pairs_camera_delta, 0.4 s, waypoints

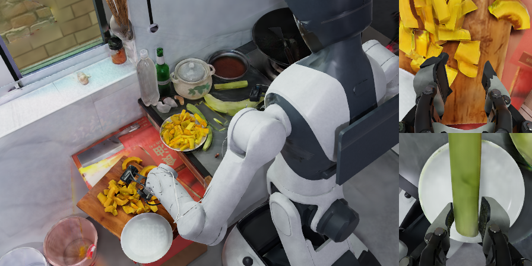R 265 -63 1586, -48 50 72, 29 -69 67, 34. L -209 226 1530, -32 25 91, 50 -77 39, 41. Camera 1326, 0 -60 -80

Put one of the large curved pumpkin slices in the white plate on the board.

R: position x=+45 y=+12 z=+4 rotation rx=-1.5 ry=-3.6 rz=-3.8 grip=-34 | L: position x=-17 y=-39 z=+44 rotation rx=-6.9 ry=+2.2 rz=+9.5 grip=+38
